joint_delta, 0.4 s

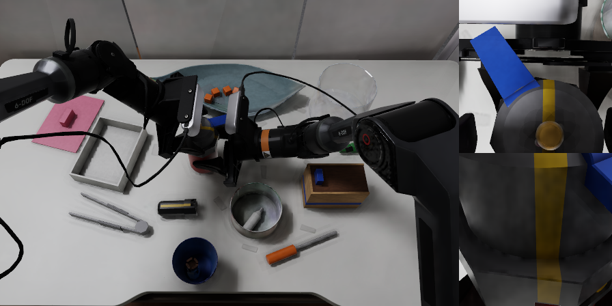R joints 20 136 -68 -75 -58 24, 362 31 58, 11 93 -36, 99 -10 3, 62. L joints -21 118 -79 -45 51 100, 364 33 129, 2 -59 -80, -100 5 -6, 79. Camera 0 -28 706, 48 0 -88, 1 -100 0

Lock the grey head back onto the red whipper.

R499503497505504514489 L510484501497510433501
